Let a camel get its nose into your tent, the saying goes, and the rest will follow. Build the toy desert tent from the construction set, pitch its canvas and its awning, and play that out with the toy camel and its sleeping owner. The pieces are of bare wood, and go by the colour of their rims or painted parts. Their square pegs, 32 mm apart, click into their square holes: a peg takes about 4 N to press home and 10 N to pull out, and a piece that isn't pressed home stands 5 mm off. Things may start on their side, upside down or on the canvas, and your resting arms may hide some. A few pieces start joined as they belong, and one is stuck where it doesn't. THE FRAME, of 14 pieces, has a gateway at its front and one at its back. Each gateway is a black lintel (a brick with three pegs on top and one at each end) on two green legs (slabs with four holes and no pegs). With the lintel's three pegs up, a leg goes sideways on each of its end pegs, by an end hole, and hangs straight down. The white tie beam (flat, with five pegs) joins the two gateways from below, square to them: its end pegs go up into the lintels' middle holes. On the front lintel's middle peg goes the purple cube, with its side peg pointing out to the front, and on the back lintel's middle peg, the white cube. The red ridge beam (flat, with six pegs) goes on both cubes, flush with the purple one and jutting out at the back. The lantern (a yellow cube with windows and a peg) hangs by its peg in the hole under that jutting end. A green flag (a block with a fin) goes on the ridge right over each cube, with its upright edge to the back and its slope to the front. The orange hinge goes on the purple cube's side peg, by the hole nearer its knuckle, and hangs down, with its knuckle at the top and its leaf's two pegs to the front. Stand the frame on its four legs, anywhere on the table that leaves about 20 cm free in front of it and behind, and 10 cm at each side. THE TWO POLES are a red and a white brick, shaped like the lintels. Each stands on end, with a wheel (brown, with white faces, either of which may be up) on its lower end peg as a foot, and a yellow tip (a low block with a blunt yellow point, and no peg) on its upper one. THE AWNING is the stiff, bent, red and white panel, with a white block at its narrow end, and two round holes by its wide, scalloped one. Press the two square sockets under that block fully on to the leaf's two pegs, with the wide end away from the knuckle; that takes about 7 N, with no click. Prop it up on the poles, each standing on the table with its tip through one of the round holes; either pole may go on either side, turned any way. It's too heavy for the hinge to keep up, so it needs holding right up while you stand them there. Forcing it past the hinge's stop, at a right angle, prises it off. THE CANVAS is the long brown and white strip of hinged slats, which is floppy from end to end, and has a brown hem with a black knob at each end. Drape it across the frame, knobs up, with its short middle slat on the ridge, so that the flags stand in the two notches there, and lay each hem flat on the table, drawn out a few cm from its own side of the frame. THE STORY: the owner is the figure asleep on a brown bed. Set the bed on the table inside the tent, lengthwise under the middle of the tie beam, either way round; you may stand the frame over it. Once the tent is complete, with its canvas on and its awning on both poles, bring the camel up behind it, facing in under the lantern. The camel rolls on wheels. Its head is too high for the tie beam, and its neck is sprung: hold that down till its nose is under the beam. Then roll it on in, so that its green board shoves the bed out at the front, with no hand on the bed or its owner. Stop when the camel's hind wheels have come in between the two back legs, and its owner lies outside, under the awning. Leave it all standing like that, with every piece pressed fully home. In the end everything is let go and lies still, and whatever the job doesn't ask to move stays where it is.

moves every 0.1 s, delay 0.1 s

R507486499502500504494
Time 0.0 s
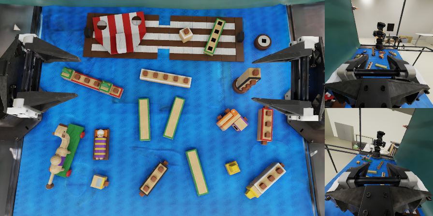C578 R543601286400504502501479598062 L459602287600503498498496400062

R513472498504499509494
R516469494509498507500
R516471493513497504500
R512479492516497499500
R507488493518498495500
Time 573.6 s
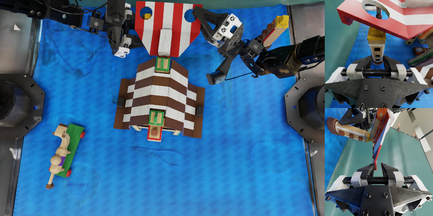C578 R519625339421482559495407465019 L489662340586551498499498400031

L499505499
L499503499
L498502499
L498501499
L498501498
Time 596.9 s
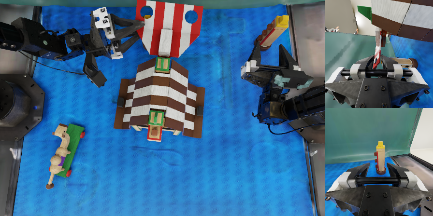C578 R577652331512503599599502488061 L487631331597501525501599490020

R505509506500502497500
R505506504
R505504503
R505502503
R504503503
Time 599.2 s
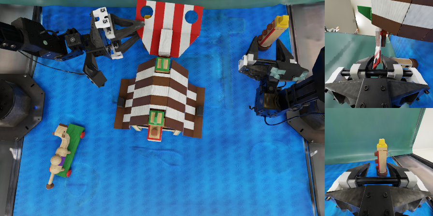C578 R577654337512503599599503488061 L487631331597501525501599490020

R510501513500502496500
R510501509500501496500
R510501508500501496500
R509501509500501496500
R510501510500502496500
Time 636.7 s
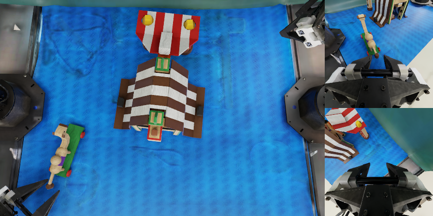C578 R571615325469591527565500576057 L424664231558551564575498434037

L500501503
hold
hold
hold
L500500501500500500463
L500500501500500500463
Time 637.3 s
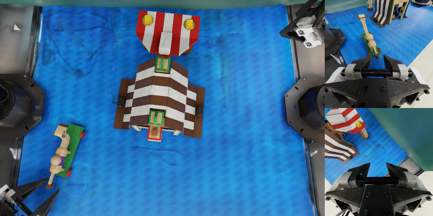C578 R571615325469591527565500576057 L424664231558550564575498434023

L501500500499500500478
L500500500499500500487
L500499500499500500487
L500500500499500500487
hold
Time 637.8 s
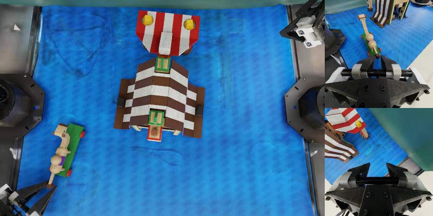C578 R571615325469591527565500576057 L424664232558550564575498434014

hold
hold
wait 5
L500487498
L500475498498500500490
L504469496498499500490
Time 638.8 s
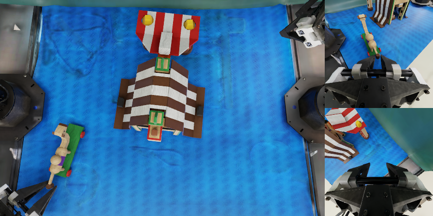C578 R571615325469591527565500576057 L424662231558552563575496434014

L507470494
L521480491501496501490
L534489488502494501490
L533495491503494500490
L535499491503495500490
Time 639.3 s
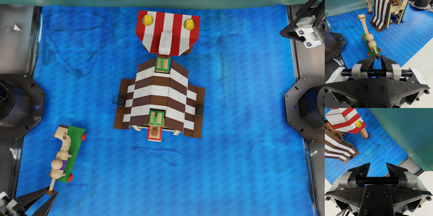C578 R571615325469591527565500576057 L433655229553552567579497439014

L536499489503495500490
L539499487502495500490
L542499488502495500490
L543499488502496500490
L542498488502497500490
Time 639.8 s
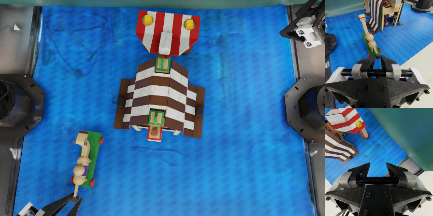C578 R571615325469591527565500576057 L448656224548552571583499444014

L542498488501497499490
L543497487500497498490
L542497488
L543497488500498498490
L543498488
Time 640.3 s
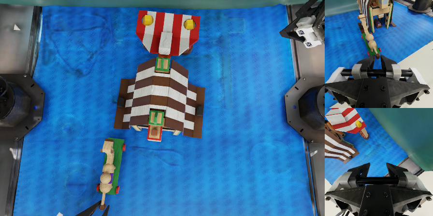C578 R571615325469591527565500576057 L466657219546552572585499447014

L540497490500498498490
L538498493
L535498495
L527498496
L523497497
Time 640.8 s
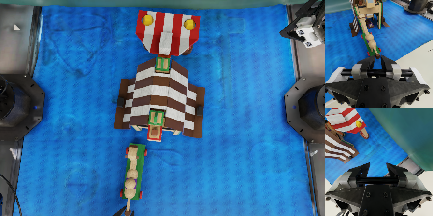C578 R571615325469591527565500576057 L480659216545552573586498448014

L520497498
L519497498
L516497499501500499490
L514496499
L513494499
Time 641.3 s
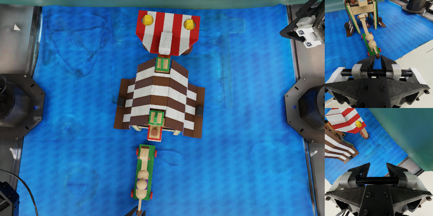C578 R571615325469591527565500576057 L486661216545551573585498448014

L512494499
L513494499
L513493499
L510493500
L507493500
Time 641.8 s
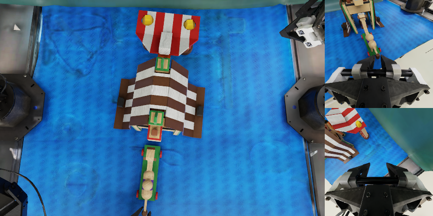C578 R571615325469591527565500576057 L489662215546551573585498448014

L506492500
L505492499
L505492500
L505492500
L505491500
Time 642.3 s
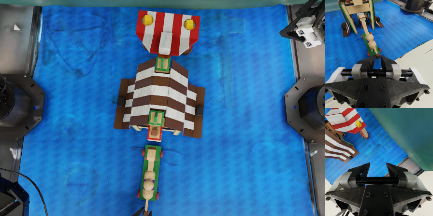C578 R571615325469591527565500576057 L489662215545551573585498448014

L505492500
L505492500
L505492500
L505492500
L505491500
L505491500
L505491500
L505491500
L505491500
L503494500
L501496500
L501497500
L501498500
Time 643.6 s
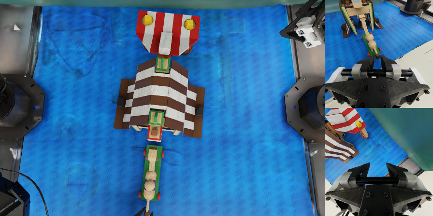C578 R571615325469591527565500576057 L490660215546551573585498448014

hold
R492495491500499501460 L500497501
R483492483500499502460 L500495503500501499490
R475495474500497500460 L500502504
R472501471499496498475 L499509504501501500490
R480503478499497497490 L499506503
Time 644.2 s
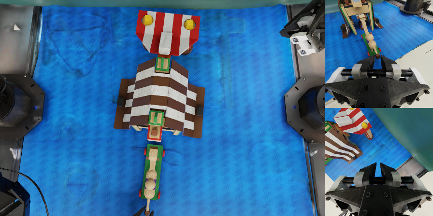C578 R564615317468591525564502576000 L491662216547550573585498447014

R481503479500498497500 L499506502
R480503476 L499507502
R483501479501499498500 L498506502
R481502478502499498500 L498506502
R479502477503501498500 L498505502
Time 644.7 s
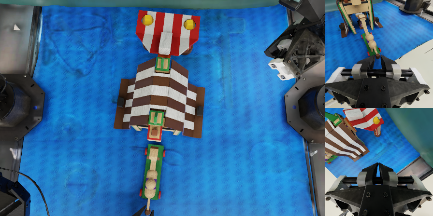C578 R556617308472593524565500576000 L491663216547550573585497447014

R482502479503500498500 L498504502
R481502477504500499500 L499504502
R479503476504503500500 L498504503
R483502480504502500500 L499504502
R482503478505502500500 L498504502
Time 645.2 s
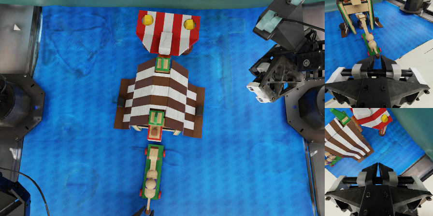C578 R547620296475593528567496575000 L491663216547550573585497447014

R479504477506505501500 L499504502
R482502480505503501500 L498504502
R482502479505503503500 L499504502
R479503478506506505500 L499504502
R482502480506504504500 L499504502
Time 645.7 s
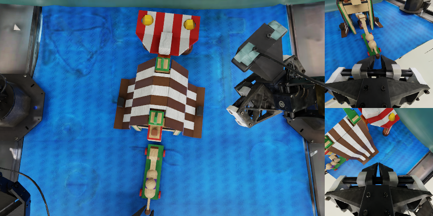C578 R539623287476590536574493567000 L491663216547550573585497447014

R481502478506504505500 L499504502
R478503477507507507500 L499504502
R482502481506505506500 L498504502
R482502479506505507500 L498504502
R478502477506507510500 L499503502
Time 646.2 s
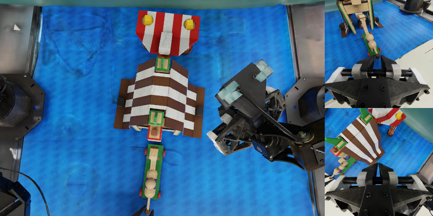C578 R531626277474586545580494560000 L491663216547550573585497447014

R482501480505505509500 L499503502
R482501478505505510500 L499503502
R478502478505508513500 L499503502
R482500481504506511500 L499503502
R481500478504505512500 L499502501
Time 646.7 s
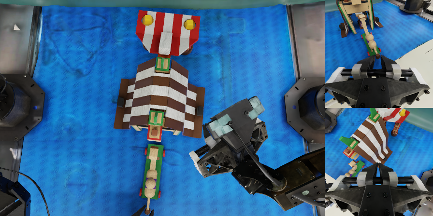C578 R522630266467578553587502550000 L491663216547550573585497447014

R478501477504508515500 L499503502
R483500482503506513500 L499503501
R482500479502505514500 L499503501
R478501477502507517500 L499503501
R483498482502505514500 L499502501
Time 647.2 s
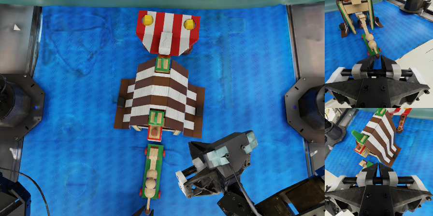C578 R514635256460570559590519539000 L491663216547550573585498447014

R483499480502504515500 L499502502
R479500478500506518500 L499502502
R476503473499506521500
R477502472499506521500
R478501474499505521500 L500501500
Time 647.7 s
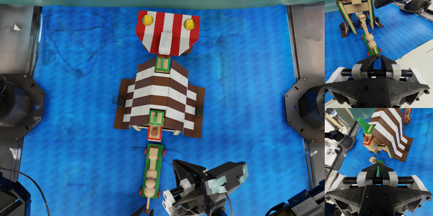C578 R505640246450559563586542529000 L490664216547550573585498447014

R481499478498505519500
R486495485499503514500 L500500500
R488495492499502510500 L501499499
R490497497500501509500
R490497498500501508500 L501498499
